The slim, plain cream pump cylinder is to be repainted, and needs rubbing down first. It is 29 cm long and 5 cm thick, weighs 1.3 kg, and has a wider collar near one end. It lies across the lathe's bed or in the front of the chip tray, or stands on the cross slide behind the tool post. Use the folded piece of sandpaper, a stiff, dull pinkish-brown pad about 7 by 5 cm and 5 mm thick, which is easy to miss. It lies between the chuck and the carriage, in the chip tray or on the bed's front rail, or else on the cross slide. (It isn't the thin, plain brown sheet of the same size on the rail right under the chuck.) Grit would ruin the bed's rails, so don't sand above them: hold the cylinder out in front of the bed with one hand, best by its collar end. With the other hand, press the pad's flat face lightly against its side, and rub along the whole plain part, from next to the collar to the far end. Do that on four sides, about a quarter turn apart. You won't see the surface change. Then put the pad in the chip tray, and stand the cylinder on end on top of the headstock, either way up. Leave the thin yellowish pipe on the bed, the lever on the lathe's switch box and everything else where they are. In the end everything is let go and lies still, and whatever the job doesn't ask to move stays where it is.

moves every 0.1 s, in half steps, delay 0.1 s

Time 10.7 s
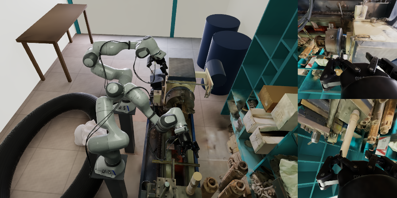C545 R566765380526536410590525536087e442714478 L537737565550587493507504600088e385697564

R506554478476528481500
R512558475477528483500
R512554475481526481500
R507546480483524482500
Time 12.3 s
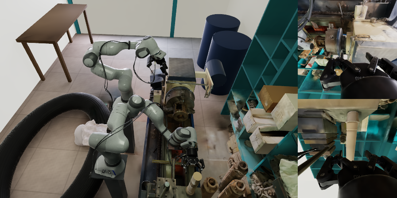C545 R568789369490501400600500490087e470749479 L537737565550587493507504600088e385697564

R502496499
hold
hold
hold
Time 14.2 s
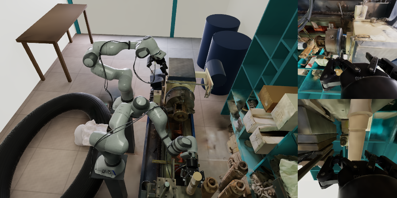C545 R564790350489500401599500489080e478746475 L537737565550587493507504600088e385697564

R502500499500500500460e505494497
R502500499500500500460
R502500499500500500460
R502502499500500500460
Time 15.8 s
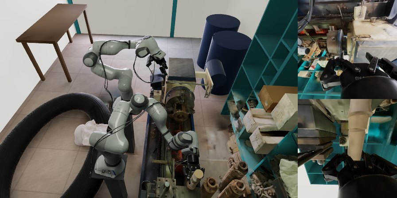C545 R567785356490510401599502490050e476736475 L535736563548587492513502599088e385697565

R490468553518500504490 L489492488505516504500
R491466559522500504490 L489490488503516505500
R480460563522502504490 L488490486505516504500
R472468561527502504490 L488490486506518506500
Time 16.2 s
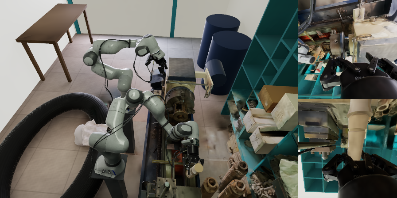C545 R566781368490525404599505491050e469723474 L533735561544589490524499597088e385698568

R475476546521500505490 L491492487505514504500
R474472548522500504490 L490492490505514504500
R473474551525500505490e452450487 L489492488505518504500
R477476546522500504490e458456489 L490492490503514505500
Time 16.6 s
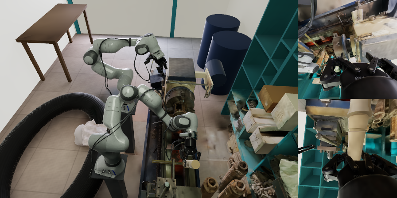C545 R562780380489543410599508492050e461710471 L531733558540591488535496594088e386697571

R474472548522500504490 L491490487505514504500
R471480552525498505490 L489492488507518505500
R476480545524498503490 L491492487505514504500
R473472547522500504490 L492490489505514504500
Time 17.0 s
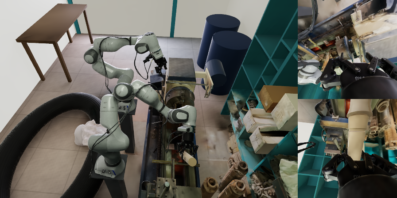C545 R557778391489559420599511494050e454700467 L529732555536592487546494589088e387697575

R473480551525500505490 L491492487506518506500
R478482548522498504490 L490492490505514504500
R477476549522498504490 L492490489505514504500
R473480551527498504490e465472473 L488492486505518504500
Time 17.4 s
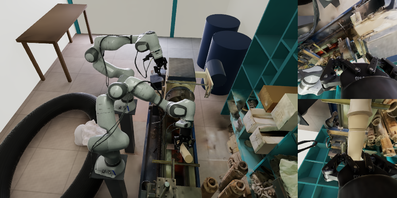C545 R553776402488572432599513496050e448691460 L527730552532594487555493583088e389696577

R477484546524498503490e470476478 L489492488503514505500
R477478546522498504490 L491490487505514504500
R474484553527498504490 L489492488506518506500
R478484548526500502490 L491492487505514504500
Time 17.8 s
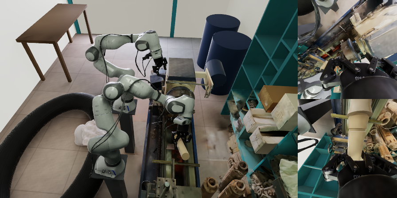C545 R549775413487584447599515500050e442686455 L524729550527595486565492575088e391695580

R472482545527498504490 L491490487505516504500
R466490550531498506490 L487490484507522505500
R457492560540498506490 L483486482508522507500
R457490551539496504490 L485486481508522507500
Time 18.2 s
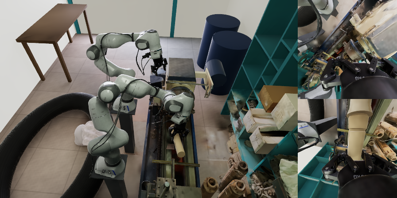C545 R543774424485593467598517503050e438680447 L521727546522597487575492565088e394694582

R457496542539496504490 L486488483508522507500
R456500544540496506490 L485488481507522508500
R456498549540496506490 L485486481508524507500
R458496548540498506490 L485486481508524507500
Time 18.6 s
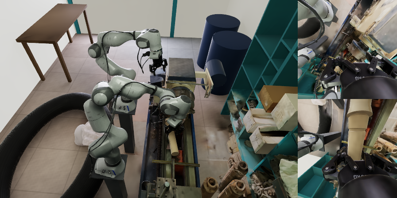C545 R535775434481598494598519510050e432676440 L518724542515598489586492551088e398691585

R456496549540498506490 L485486481507522505500
R456498549540496506490 L485488481506522506500
R458496548539496504490 L483488482507522508500
R458496548540498503490 L485486481508524507500
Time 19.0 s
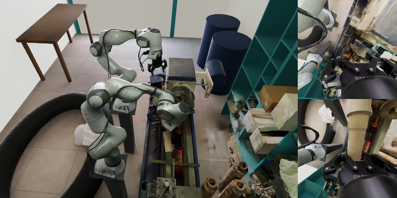C545 R526776443477595521597520516050e428675436 L515722538509599492593494535088e402689587

R457494551541498505490 L487484480508524507500
R455494552541498505490 L485488481508522507500
R458494552541498505490 L484488484506522506500
R458494552543498504490 L485488481507522505500
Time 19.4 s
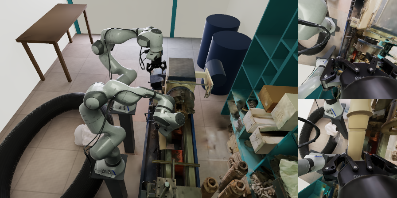C545 R518777453473585546596518522050e426674433 L511720534503600496598497518088e407686588

R459494550541498505490 L483492477505524504500
R460492551541498505490 L486496474505524504500
R464488563540498503490 L485500472504522503500
R468486572541498505490 L484502470503522501500
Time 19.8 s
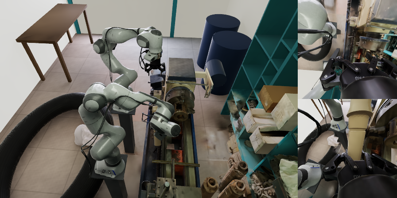C545 R509778462470568567595515528050e426672429 L508719529500600499600500501088e410684589

R480486552527498504490e512492475 L489502479500514500500
R489482551524498503490 L491504484498512501500
R493476563526500502490 L492504481498514501500
R486474583531500503490 L488506474500516500500
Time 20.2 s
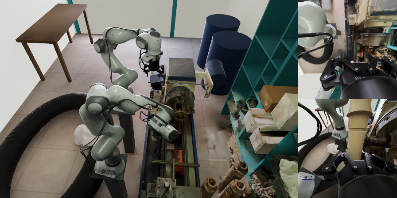C545 R506777473468553578595511531050e429671425 L505719525500600500599500489088e412684590

R491484550519500501490 L493504483500510500500
R495482546519500501490 L494504485500510500500
R494476560524498503490 L492504481500514500500
R487476585532498505490 L488506474500516500500
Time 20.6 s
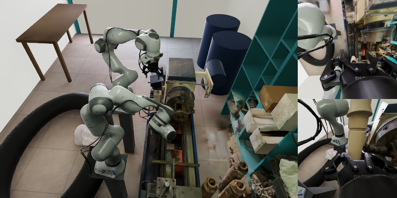C545 R504775484467542585594508532050e433670423 L503720521500600500598500479088e413684591

R493484554520500503490 L493504483500510500500
R496482548520500503490 L495506487500508500500
R493474558524500503490 L494510485500510500500
R488472584532498505490 L490516478499512498500
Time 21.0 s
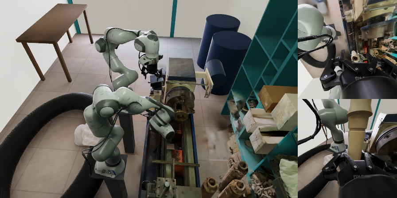C545 R502774496466529590594506534050e441670419 L502721518499600500596501471088e414684592

R495484553520500503490 L495510487499508498500
R498482542517500502490 L496508493500506500500
R495478541519500501490 L497508495
R489478551522498504490 L496512493498504501500
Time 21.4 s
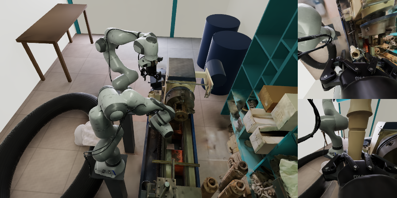C545 R500772506466516592594503534050e450671416 L501723516500600500594500466088e415684593

R495484541518500504490 L498508492
R500484530514502501490 L498506496500504500500
R497482524512500501490 L498504496
R493484524508498502490 L499506498
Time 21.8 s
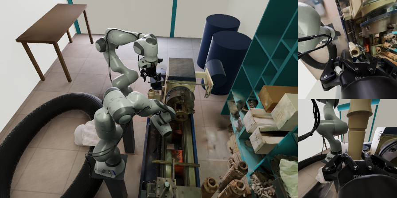C545 R500771513466507594594501534050e458672413 L500725515499600500593500464088e415684593

R498484522510500501490 L502506499
R500484521510500501490 L502506499
R496486518510500501490 L502506499
R495484521510498501490 L500506500
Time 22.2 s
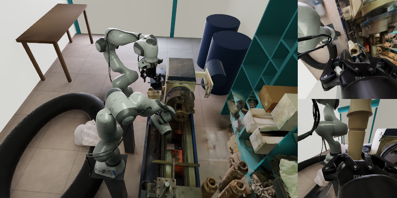C545 R499770517465504594594501535050e461673412 L500726515499600500593501463088e415684593

R497486515508500502490 L500506500
R499486510507500501490
R498488505
R498486505
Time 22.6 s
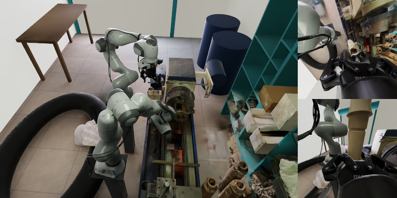C545 R499770518465502594594500535050e463674412 L500726515499600500593501463088e415684593

R498486505
R498486505
R497490504
R498496501
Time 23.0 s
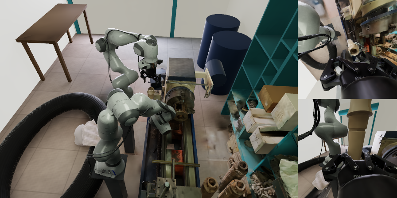C545 R499769519465500594594500535050e463674412 L500726515500600500593500463088e415684593

hold
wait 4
L503530496
L502558492
L504574491
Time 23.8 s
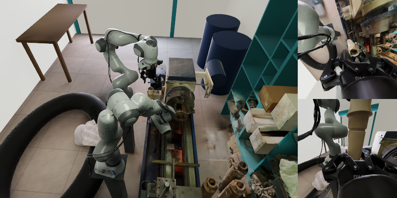C545 R499769519465500594594500535050e463674412 L500730514499600500593501463088e415684594

L502568495
L500566500
L501560502
L503540501
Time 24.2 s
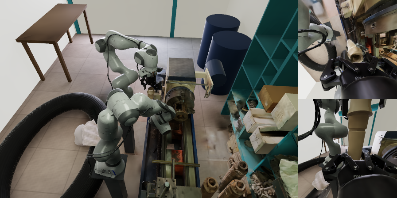C545 R498769519465500594594500535050e463674412 L500745513500600500593501463088e414685595

L503518501
L500506500499500498460
L500502500499500498460
L498500501500500500460
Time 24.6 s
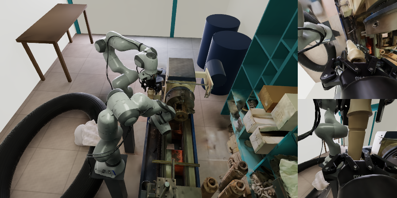C545 R498769519465500594594500535050e463674412 L501749513500600500593500463080e413686595

L500500500500500500460
L500500500501500502460
L498502501501500502460
L498502501501500502460
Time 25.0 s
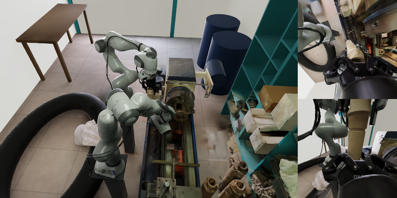C545 R498769519465500594594500535050e463674412 L501749513501600500593499463062e413686595

L498500501500500500460
hold
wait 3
R502498499500500500537
R502498499500500500537
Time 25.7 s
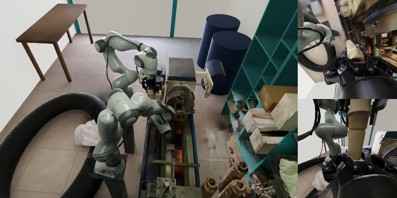C545 R498769519465500594594500535050e463674412 L501749513501600500593499464062e413686595

R502498499500500500537
R498518496496500500530 L503490496
R491516500496500500521 L506482494
R493510499497500499513 L504492500
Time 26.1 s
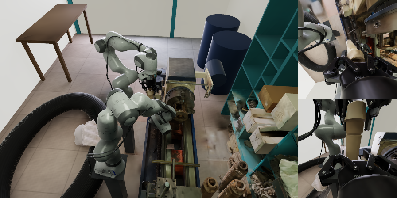C545 R499768519465499594594500535079e463674412 L500749513500600500593500464062e413686595

R496504500
hold
L504496498
hold
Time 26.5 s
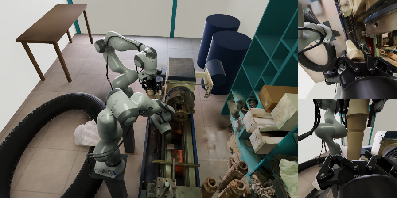C545 R498768519465500594594500535088e463674412 L500749513500600500593499463062e413687596

hold
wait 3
R507500483
R513500466
R520506441499496498500
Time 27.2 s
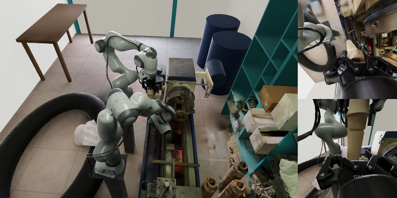C545 R499769517466500594594500534088e462673412 L500749513501600500593499463062e413686595

R519510430498494496500
R520510432498496496500
R515522440493492492494
R507536442488488486494
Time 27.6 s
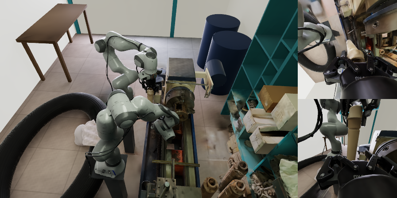C545 R504771504464503593593498536087e463673409 L500749513501600500593499463062e413686595

R510540442485488485500
R510540442487488484500
R509544441486486483500
R509544441484486484500
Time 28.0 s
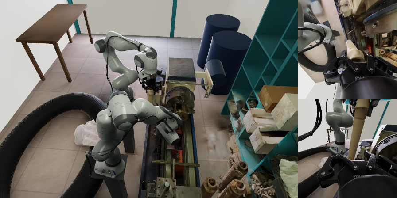C545 R505779492457518589589491545081e463674406 L500749513501600500593499463062e413686595

R512544441484488484496
R510544442487488484500
R511544444487488484500
R522548452486486483500
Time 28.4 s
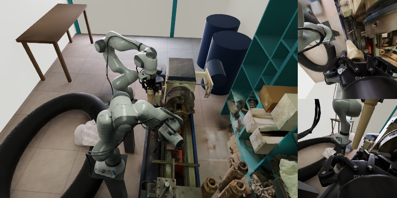C545 R507788480453533582583485554077e465674404 L500749513501600500593499463062e413686595

R533550460484486479500
R529542473487488484500
R532544478487488484500
R542550477485486481500
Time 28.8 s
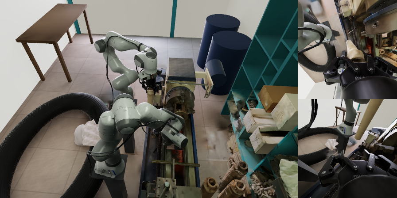C545 R513798473452547574576480562077e469676402 L500749513501600500593499463062e413686595

R541542483486490483500
R536542483487490484500
R540548476484486479500
R539544484488488482500
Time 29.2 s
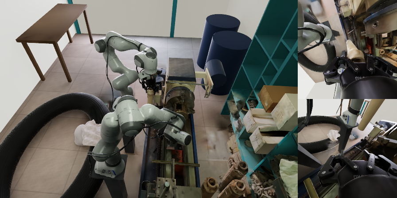C545 R521807469454561564567477571077e473678401 L500749513501600500593499463062e413686595

R539544484489490483500
R543550474485488481500
R540544481486488483500
R535546485486486483500
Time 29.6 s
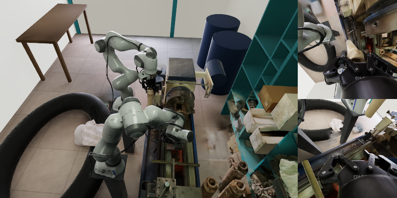C545 R529816465458573554557475578077e478681401 L500749513501600500593499463062e413686595

R542550477482484476500
R535546477479482473500e509504525
R518536483480482475500
R509526484479482473500
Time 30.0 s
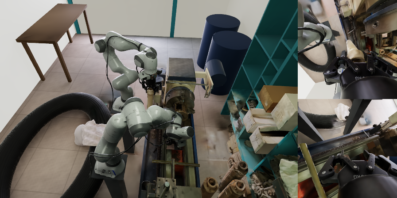C545 R536825462466585540543477587077e481683404 L500749513501600500593499463062e413686595

R510526481479482473500
R507528480477482474500
R510528481479482473500
R510526481479482473500
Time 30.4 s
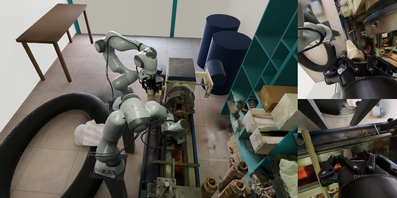C545 R538830459480595522526483595077e479682409 L500749513501600500593499463062e413686595

R508522482480484476500
R507516487487490484500
R506512490489492488500
R507512487489492488500
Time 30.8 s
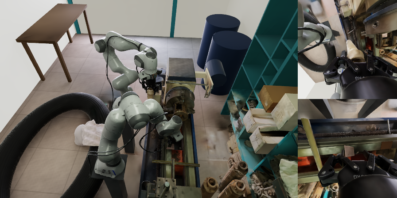C545 R539834457493599510514491599077e478681414 L500749513501600500593499463062e413686595

R508514489488492486500
R505514493491492487500
R506512490492492489500
R505512493492492489500
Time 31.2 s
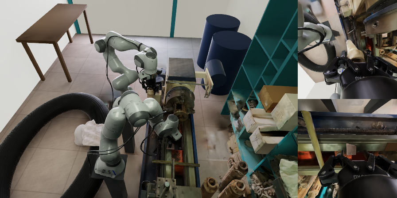C545 R540836455501600503507497600077e478681417 L500749513501600500593499463062e413686595

R504510495494496494500
R501506497
R504502495
R504502498
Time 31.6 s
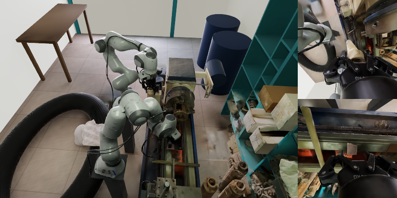C545 R540837454505600500505500600077e478682419 L500749513501600500593499463062e413686595

hold
hold
hold
hold
hold
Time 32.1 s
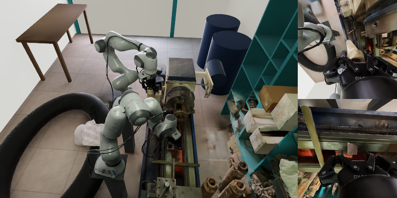C545 R541837454505600500505500600077e479682419 L500749513501600500593499463062e413686595

hold
R504520500
R510536501
R510534501
R508524502501502497500
R504516500
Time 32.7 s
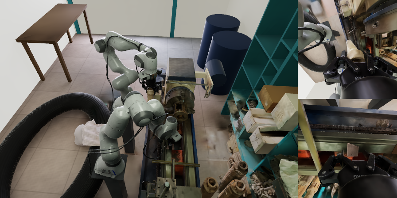C545 R542843454504600500505500600077e483686421 L500749513501600500593499463062e413686595

R503522501
R504520500
R504514500
R503510501
